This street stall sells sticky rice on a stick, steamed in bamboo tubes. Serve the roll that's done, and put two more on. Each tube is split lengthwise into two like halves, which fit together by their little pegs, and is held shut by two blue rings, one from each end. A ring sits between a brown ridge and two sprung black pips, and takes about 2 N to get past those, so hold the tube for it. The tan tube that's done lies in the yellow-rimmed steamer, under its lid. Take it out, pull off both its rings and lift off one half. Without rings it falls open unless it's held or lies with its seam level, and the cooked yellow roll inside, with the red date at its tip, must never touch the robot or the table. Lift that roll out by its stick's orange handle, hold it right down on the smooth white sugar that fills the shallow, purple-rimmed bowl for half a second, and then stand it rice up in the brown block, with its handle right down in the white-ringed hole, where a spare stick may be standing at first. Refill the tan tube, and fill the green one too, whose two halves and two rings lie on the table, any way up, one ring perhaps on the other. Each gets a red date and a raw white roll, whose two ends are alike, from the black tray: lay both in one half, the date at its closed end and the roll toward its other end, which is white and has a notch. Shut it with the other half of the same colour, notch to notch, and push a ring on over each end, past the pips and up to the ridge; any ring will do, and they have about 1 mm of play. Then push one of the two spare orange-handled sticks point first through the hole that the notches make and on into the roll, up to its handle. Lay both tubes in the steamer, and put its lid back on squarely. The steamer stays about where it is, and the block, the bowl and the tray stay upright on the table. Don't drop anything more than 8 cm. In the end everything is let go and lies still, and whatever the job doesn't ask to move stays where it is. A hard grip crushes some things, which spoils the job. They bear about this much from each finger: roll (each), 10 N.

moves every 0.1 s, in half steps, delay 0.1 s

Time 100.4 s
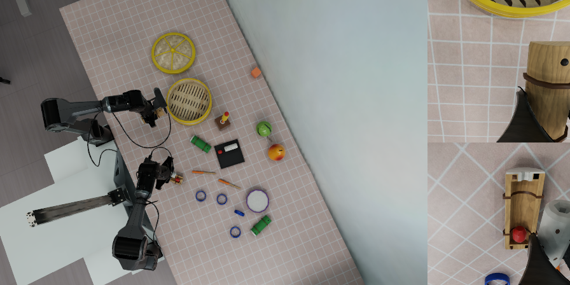C583 R455786245518598495535499594024 L435772309502600500543500410037

R500506496
hold
hold
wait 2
R496506498503500504500
R492514498506500505500
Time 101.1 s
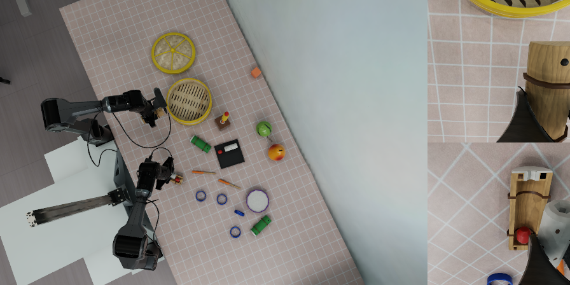C583 R455787244518598492535501594024 L435772309502600500543500410037

R487528495508500511500
R481538497511500513500
R482536500510500512500
R489532503510500507500
R501520507510502503500
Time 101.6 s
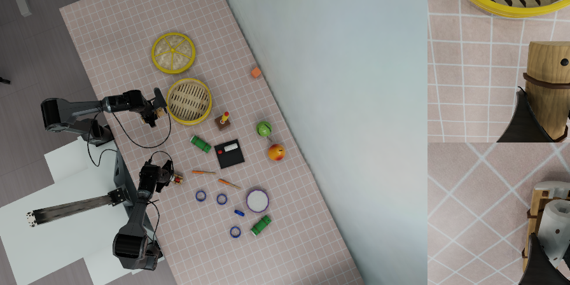C583 R452795241514599493534502594024 L435772309502600500543500410037

R508514506507502499500
R513508502504504497500
R515504497
R516504495499504497500
R515504497
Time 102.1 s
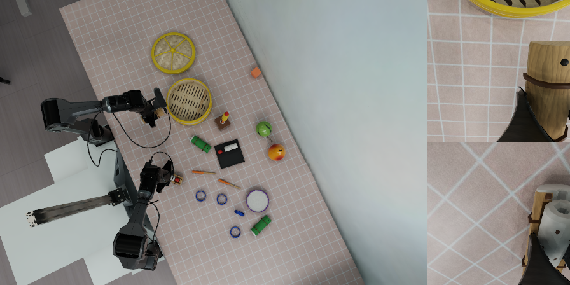C583 R453796241514599494534501594024 L435772309502600500543500410037

R512504499
R507502499
R506502501
R506502501
R506502501501502498507
R504502500501502498507
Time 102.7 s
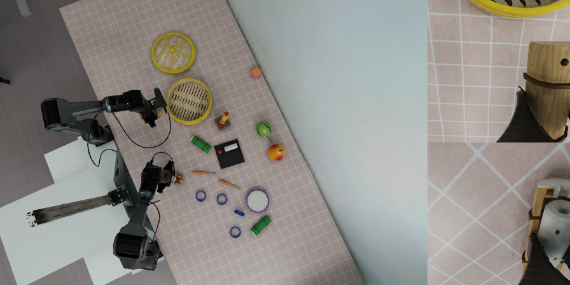C583 R454796241515599494534501594025 L435772309502600500543500410037

R504502500501502498505
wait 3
R495494502502498501500
R491484504
R488462505
R486438506
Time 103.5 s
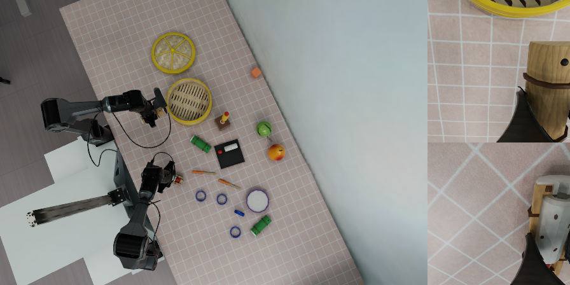C583 R455796240515599494535501594031 L435772309502600500543500410037

R486430506
R483432507
R484452505
R486468506
R487476504503496504500
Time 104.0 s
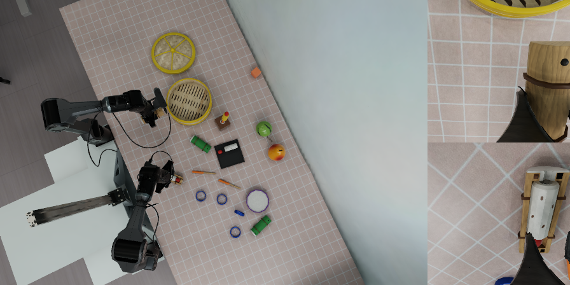C583 R454788241516598493536500593031 L435772309502600500543500410037

R486480506503496504500
R487480507503496504500
R487480507
R488484505
R492490503
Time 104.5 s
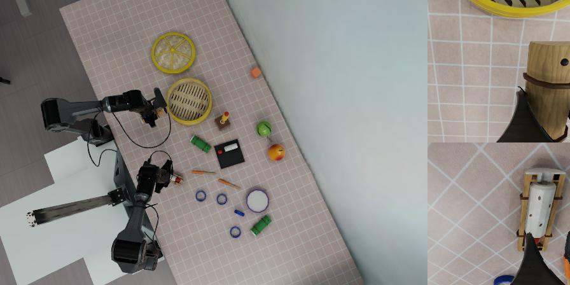C583 R453786241515599494535500594031 L435772309502600500543500410037

R495496502
R500498500
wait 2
R511502497503508499500
R519502494503516499500
R539504482504536500500
R558508469506554501500
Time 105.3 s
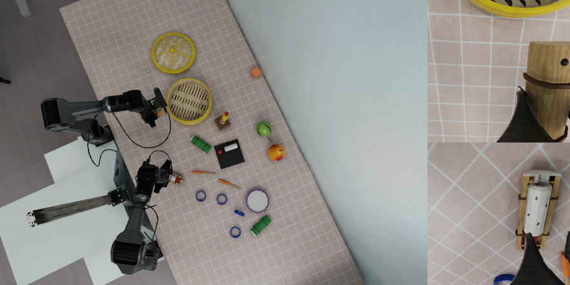C583 R455785241515599495540499592031 L435772309502600500543500410037

R579510455508572502506 L507502490500504500500
R589510449510582503506 L515504479500508500500
R596510444511592501508 L527510451499520502500
R599512438512596499506 L537514427501532503500
R598512436512598499508 L550518398501542503500
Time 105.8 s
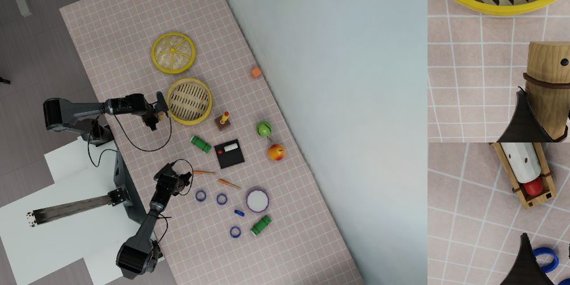C583 R472786229510599492583496556041 L437774302499600499533500406037

R596510435514598498506 L556520378502548501500
R594510431514598498508 L558524361500550500500
R593510429514598498506 L555526353501550498500
R592510426513598497509 L549526348502548496500
R590510425513598496506 L544526345500546496500
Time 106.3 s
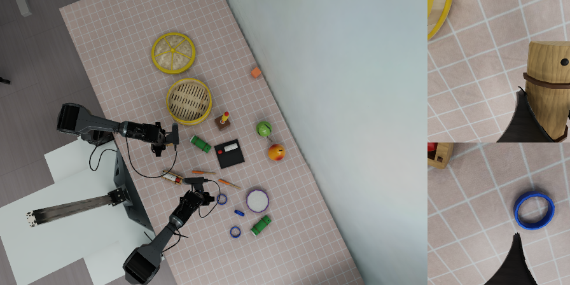C583 R490786216507600494600493497053 L445779277495600500501500400037

R591510423513598496508 L537528344501542494500
R590510420514598494506 L533528344499540493500
R589510418514598494505 L524526353498536490500
R589510418514598494500 L518524365498532490500
R589510415515596492500 L513516401497522492500
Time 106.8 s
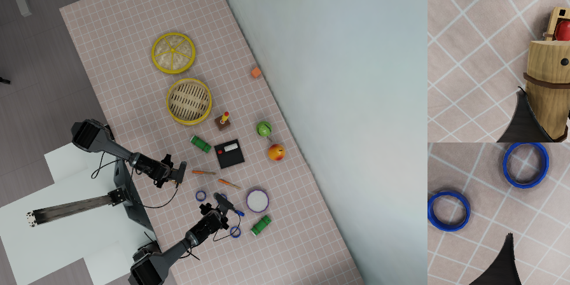C583 R509787197508600497569493428064 L450787242497600501468500405037

R589512411515596492500 L511508434497514492500
R582512414515590492500 L511500465498506495500
R575510419514584491500 L509496482
R555510441510562494500 L509496491
R542510458507542495500 L507496495
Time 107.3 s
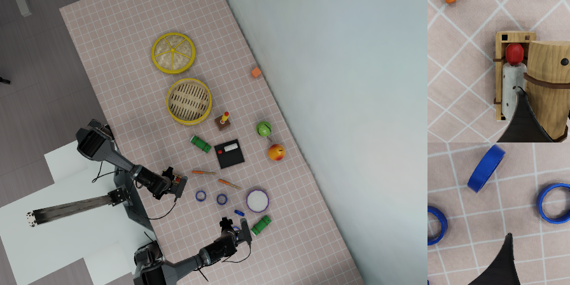C583 R523787180512599500516498401064 L451789234498600500462500407037

R524510479505522496500 L507496495
R516510490504512497500 L508496493
R511510497501506498500 L505496494
R509510496 L505496496
R509510496 L501498498
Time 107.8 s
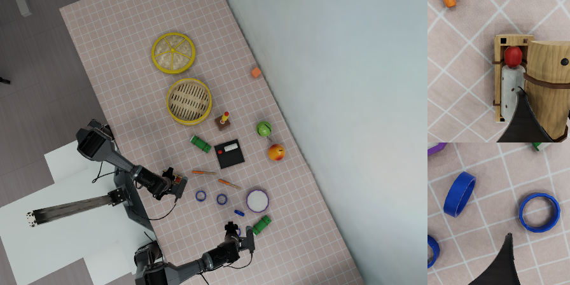C583 R525787178513599501508499400064 L452788234499600500462500407037

R509510496
R509508496
R506504496
hold
hold
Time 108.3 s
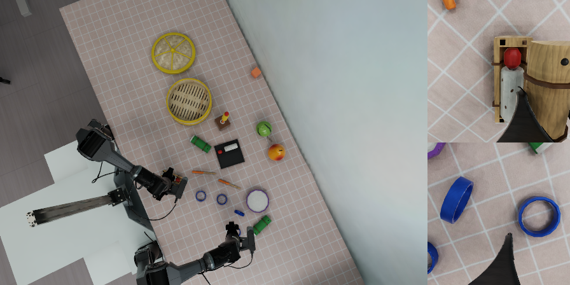C583 R526789178513599501507500400064 L452788234500600500462500407037

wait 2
R503512499 L503502508
R505524498 L505506516
R509544496 L509514527
R510560494 L509520539
R505562494 L509526539
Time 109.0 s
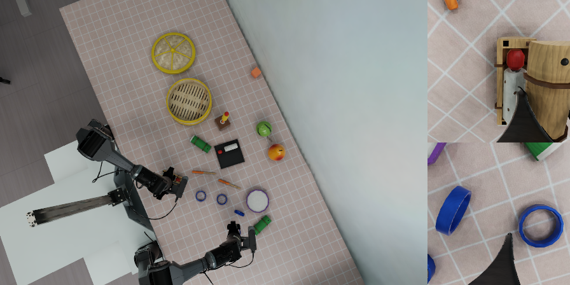C583 R528792178514599501506500400064 L452790235500600500463500407037

R503558495 L508528533
R499540497 L505524521
R496526498 L503522515
R494514499 L500518509
R492510498 L498516508
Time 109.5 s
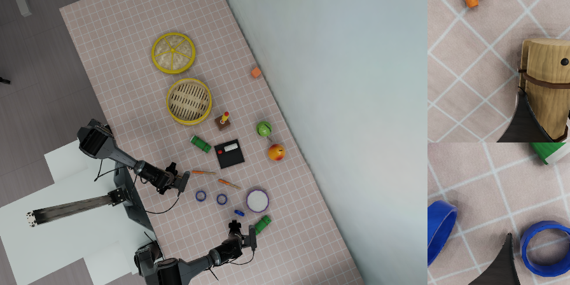C583 R530801177514599501505500400064 L454794239501600499463500407037

R490508497 L498512508
R490508497 L498512508
R490506497498496504495 L499512506
R490506497498496504495 L499512506
R492506498496498503490 L499508506
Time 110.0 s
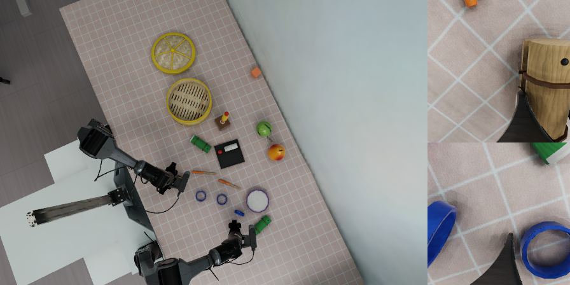C583 R530802177514599501506500400060 L454795239501600500463500407037

R494504499499498502490 L499504506
R496502500499498502490
R497500501500498500490
R497500501500500500490
R497500501500500500490
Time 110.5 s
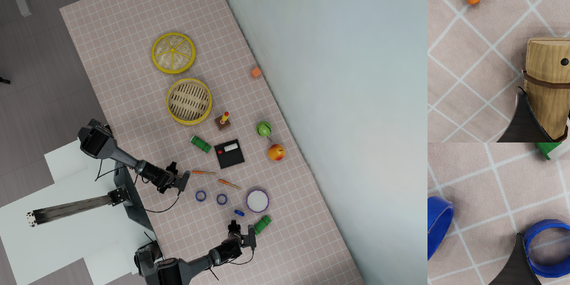C583 R529802177514599500507500400048 L454796240500600500462500407037

R497500501500500500495
R497500501500500500495
R497492501500500500495 L500500500502500501514
R498482499499500502505 L500500500502500501511
R497460501 L498498499502500501506
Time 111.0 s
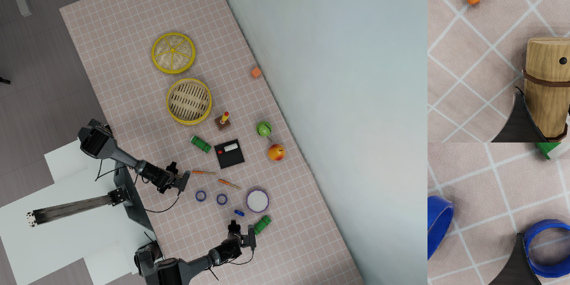C583 R529802177514599501507500400048 L454796240500600500462500407045

R499436502
R504428502 L503500499
R508430502 L503504499
R507452504 L503512499498498499500
R507470504 L502518496
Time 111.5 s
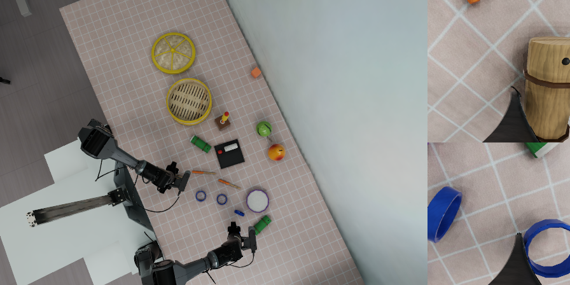C583 R528793177512599500506499400048 L454796240499600501462500407048

R507478504 L501518498
R509480505 L499518497
R510480503 L498512499
R510480503 L498508499
R507484504 L496506498
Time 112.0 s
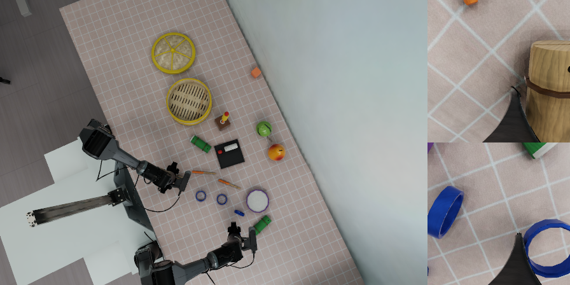C583 R528792177512599500506499400048 L454799240500600500462500407048

R505490503 L496504498
R502496501 L496504498499498502495
L498504499499498502495
L498502499499498502490
L498500499500500500493
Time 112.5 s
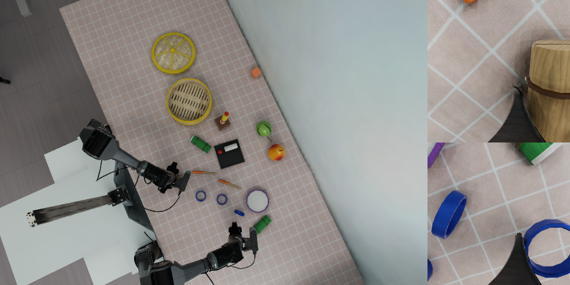C583 R529791177513599500506499400048 L454799240500600501462500407040

hold
hold
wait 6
R495494511504500500500 L500500500500498500494
R487488520509500500500 L500500500500498500494
R472474546520502501500 L500500500500500500494
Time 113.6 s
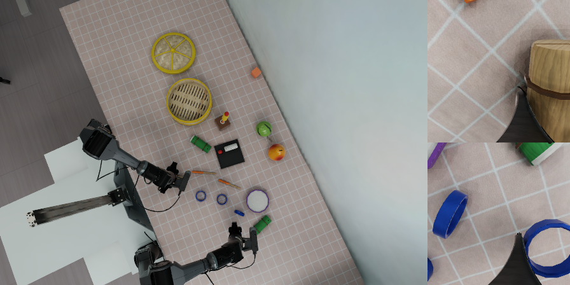C583 R529789178514599501507500400048 L454799240500600500463500407038

R457462570532502503500 L500500500500500500504
R438452599546502508500
R429444616554500510500
R419442632560500515500
R415442639562498519500
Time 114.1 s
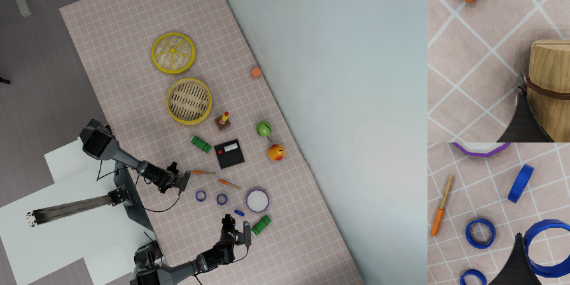C583 R518779197512594531505530405048 L454799240500600500463500407038

R413444644566498525500 L500494500
R411444643567498528500 L499486502
R412450641566498534500 L499466502
R413454639563498539500 L501446503498502499500
R426470622553498536500 L520432506493510492500
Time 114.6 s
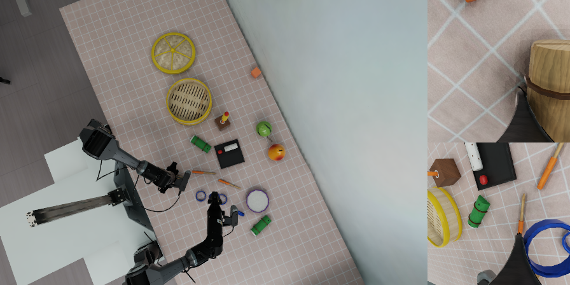C583 R502768224498575566498566425048 L454798240499600501463500407038

R440486604543500535500 L538424506486518484500
R457508575527502527500 L567432519481534468500
R469520556515502519500 L588440530478546455500
R482522536506502510500 L610442543482556439500
R493522523502504505500 L621440553489560429500
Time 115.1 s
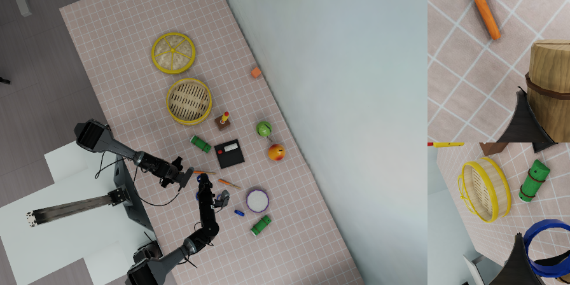C583 R491765242485556582487581443048 L463788245514599490447499415038

R499520511 L617438556501556428500
R502518505 L609434556510550429500
R504516502 L579444543510536445500
R504516502 L555454528509524460500
R504516502 L530466511505514478500
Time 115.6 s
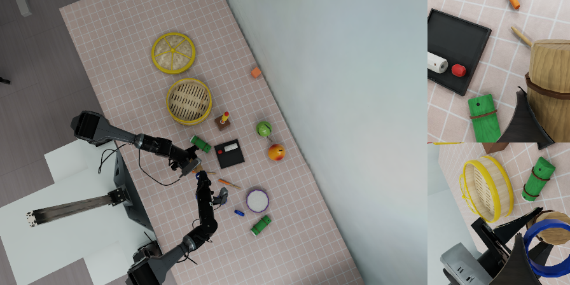C583 R490766244486555582486581443048 L482781258547586481427526437038

R502512501 L518472500500508487500
R502508501 L513474497498504490500
L511474497500502491500
L511476497499500493500
L510476498499500493500
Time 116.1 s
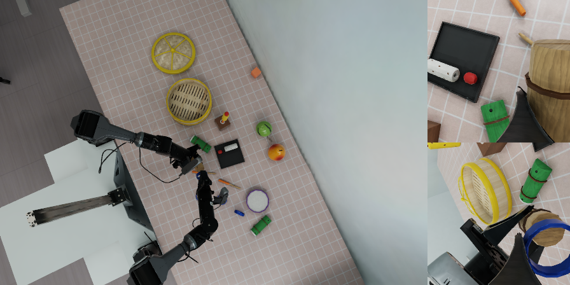C583 R490768245486555582484581443048 L484780258550584480425530441038

L509478500499500493500
L510482498499500493500
L507488499
L504492500
L504496500
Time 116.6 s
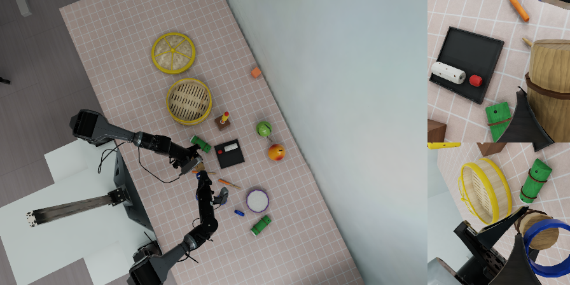C583 R490768245486555582484581443048 L485778258552583479426532440038

hold
hold
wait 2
R501498503
R500500504
R499502511
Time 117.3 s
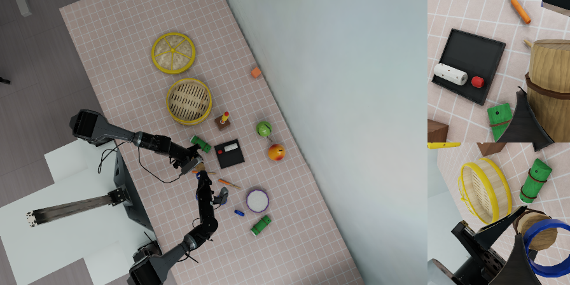C583 R490768245486555582484580443048 L485777258553582479427532440038

R498502517
R496504521
R498502521
R500500518
R501500516
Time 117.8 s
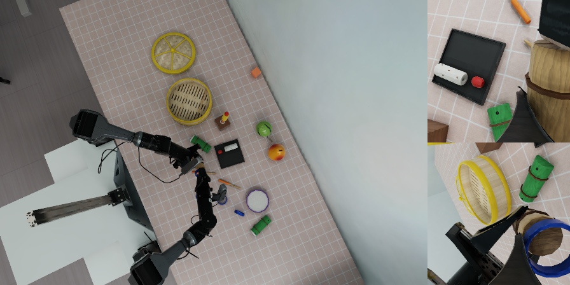C583 R489770248485556582483580442048 L485777258553582479427532440038

R501498512
R502498510
R501498507
R500498504
R503498504
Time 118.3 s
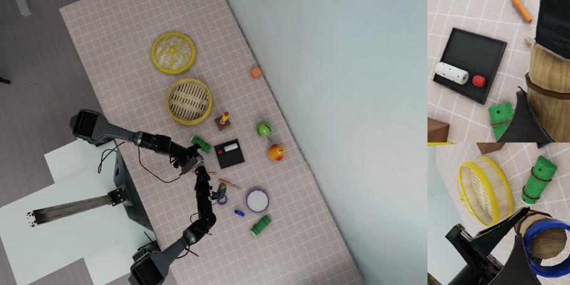C583 R489770249486555582483580443048 L486777259553582479427532440038

R504498505
R508498506
R512500506
R511502505499496502500
R507506504498494504500
R498506508499490506500
R493506510498488508500
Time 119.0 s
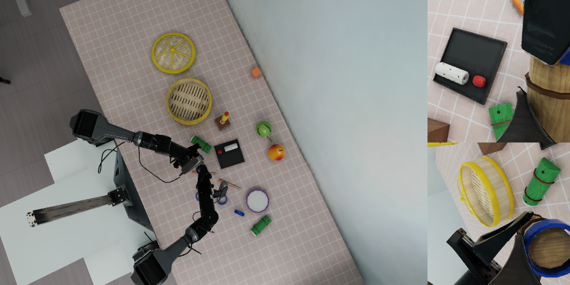C583 R490771251483555582484580443048 L486777259553582479427532440038

R489508512498486508500
R486510513498486508500
R486510515500488509500
R485508517502488510500
R486504513501490507500
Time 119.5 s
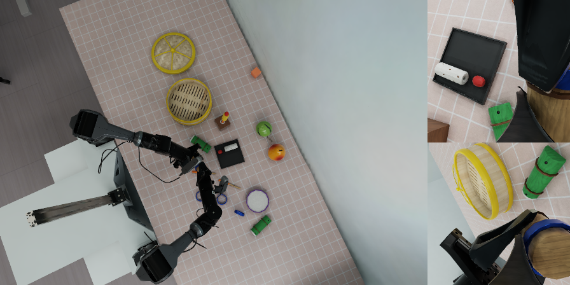C583 R488773254474553580484580442048 L486777258553582479427532440038

R490502511502492505500
R490500506500494504500
R491500504500496504500 L498498495
R491498504 L500496496
R491498504 L500498496
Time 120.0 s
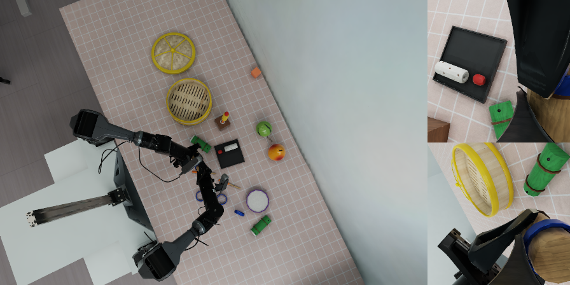C583 R487773255471553580483580442048 L485778259553583480426532441038

R491498504 L500496496
R491498504 L500498496
R492498503 L500498496
R492498503 L500496496
R492498503 L500496496
R494498504 L500496496
R494498504 L500498496
R495498502 L500498496
R495498502 L501496498
R495498502 L502496496
R495498502 L502496496
R495498502 L501496498
R495498502
R495498502
R496498503
R495498502
R495498502
R495498502500498500516
R496498503500498500516
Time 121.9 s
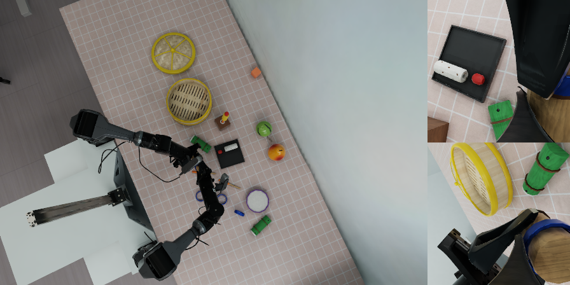C583 R486773256469553579483579441054 L485778258553582479426532440038

R503498499501500498509 L500500504
R508498497 L501504507
R508498497 L501504507
R506498496 L501504507
R510496489 L501504507
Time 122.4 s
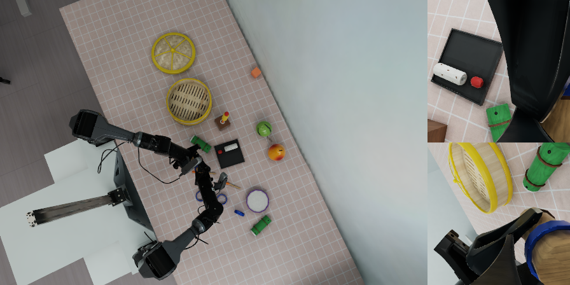C583 R486774256469553579483579441062 L485777258553582479427532439038

R512492481 L501502507
R517480462 L499504506
R523470442496502498500 L499504506
R511470418488504496500 L499504506
R496478403479506498500 L499504506
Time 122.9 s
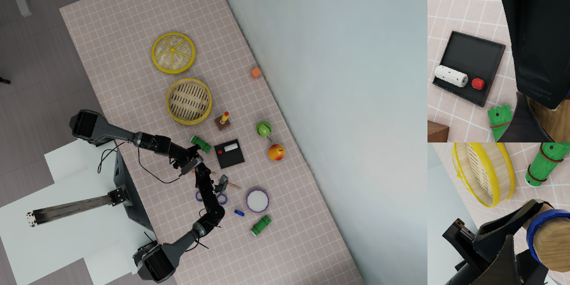C583 R486769250468552579485580441062 L486777258553582479427533441038

R469502390460504495500 L499504506
R450522378446504492500 L499504506
R452546370428504483500 L499504506
R464562365416506475500 L498504504
R502576386410504465500 L498504504
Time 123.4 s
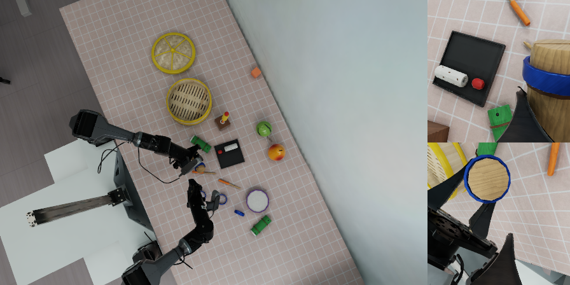C583 R475771228470579554492554416062 L486777258553582479427533441038

R536584408410504456500 L499504502
R571580449423502454500
R592574482435502451500
R584556503457502462500
R568540508474504471500
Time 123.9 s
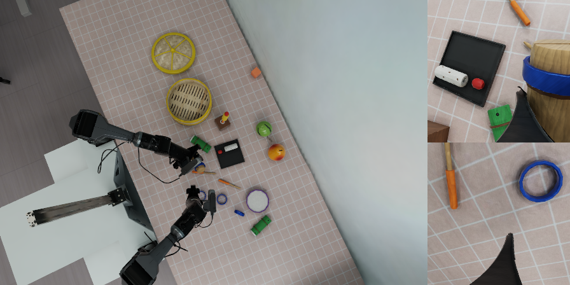C583 R482786218491600504504504400062 L486777258553582479427533440038

R547520504489504481500
R535510502496504487500
R527504500501504489500
R523502498502504492500
R523502498502504492500
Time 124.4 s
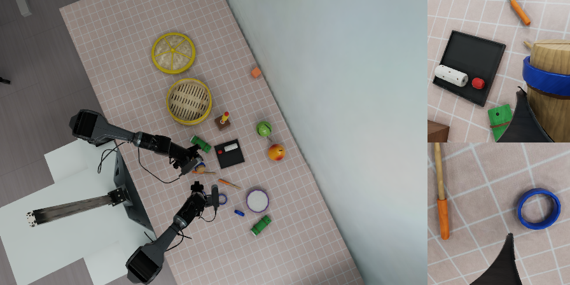C583 R485788219496600498504499400062 L485777258553582479427533440038

R521502498502504492500
R519502498501504494500
R513502497
R507502495
R505502496
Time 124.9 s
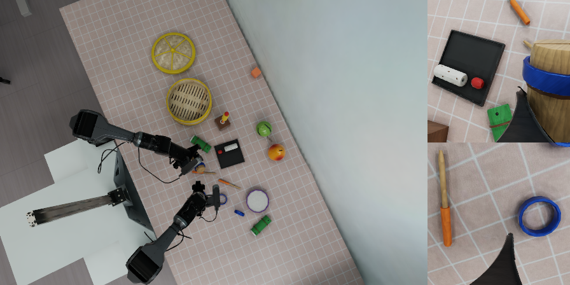C583 R487789219499600499503499400062 L485777258553582479426532441038

hold
hold
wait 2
R499512497500494500500 L496502500495496504500
R500524496500488500500 L491504500491490509500
R501546494498482499500 L482510500479478519500
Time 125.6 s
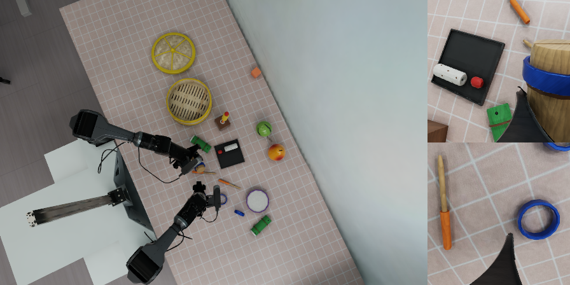C583 R488790219500600500504500400062 L485778258552583479427531439038

R500562496498478499500 L476512499468466524500
R500562496500482500500 L469516495456454534500
R499556497500488500500 L462518494449446539500
R500538500500494500500 L455520491443440545500
R499524502 L450520488441438549500
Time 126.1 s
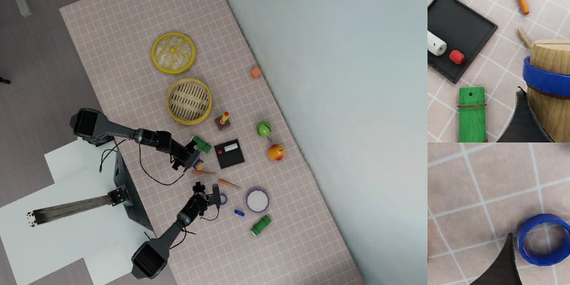C583 R488801218500600499513499401062 L480780258542586470447496415038

R498510499 L451516486440436550500
R498504499 L452512484440438552500
R496502498 L455506483441438553500
R496502498 L456502480441438553500
R496502498499498502494 L459500479440440555500
